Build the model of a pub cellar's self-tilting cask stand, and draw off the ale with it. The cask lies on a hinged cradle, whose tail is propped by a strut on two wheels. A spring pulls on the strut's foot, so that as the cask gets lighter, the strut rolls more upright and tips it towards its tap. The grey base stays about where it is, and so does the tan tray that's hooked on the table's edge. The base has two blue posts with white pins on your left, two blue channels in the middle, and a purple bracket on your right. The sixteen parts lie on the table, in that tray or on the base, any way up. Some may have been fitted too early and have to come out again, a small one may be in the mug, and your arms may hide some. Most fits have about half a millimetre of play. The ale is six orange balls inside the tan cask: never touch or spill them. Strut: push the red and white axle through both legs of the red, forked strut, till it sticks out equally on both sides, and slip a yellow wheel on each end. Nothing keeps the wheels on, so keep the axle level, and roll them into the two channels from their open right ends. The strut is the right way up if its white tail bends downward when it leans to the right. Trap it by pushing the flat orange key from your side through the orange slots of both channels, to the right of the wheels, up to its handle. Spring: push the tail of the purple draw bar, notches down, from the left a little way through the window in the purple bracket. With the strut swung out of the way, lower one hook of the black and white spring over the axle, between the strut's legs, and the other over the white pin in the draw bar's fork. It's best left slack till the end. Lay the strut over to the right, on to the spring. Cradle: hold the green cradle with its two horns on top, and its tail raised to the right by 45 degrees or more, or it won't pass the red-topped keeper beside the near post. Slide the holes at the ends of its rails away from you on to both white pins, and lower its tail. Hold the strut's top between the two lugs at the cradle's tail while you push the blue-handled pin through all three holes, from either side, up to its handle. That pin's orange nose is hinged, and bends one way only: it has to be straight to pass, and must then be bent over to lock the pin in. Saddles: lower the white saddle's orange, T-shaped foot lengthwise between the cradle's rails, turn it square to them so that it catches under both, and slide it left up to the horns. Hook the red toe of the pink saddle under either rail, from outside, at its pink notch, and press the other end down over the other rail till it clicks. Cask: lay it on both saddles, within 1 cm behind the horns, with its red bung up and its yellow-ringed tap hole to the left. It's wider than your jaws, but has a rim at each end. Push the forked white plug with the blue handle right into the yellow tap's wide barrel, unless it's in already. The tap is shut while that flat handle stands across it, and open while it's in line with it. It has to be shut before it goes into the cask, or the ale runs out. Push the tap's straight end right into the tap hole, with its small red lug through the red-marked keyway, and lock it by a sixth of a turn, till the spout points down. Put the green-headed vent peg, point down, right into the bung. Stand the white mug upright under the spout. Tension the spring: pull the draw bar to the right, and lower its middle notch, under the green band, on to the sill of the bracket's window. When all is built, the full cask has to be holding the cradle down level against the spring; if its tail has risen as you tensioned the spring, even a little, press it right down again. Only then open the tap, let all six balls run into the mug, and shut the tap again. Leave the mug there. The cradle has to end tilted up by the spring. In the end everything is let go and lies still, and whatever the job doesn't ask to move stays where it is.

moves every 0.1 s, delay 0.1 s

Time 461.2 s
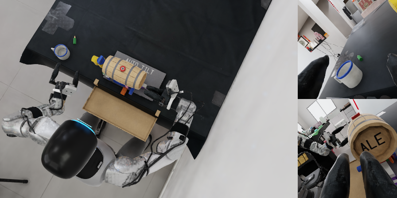C579 R499765313410506543539556574015e522747254 L419780341521495598578561486077e382750277

L490505505489488486500
L490505505488488486500
L490506505488488486500
L491506506488489486500
L491506506489489486500
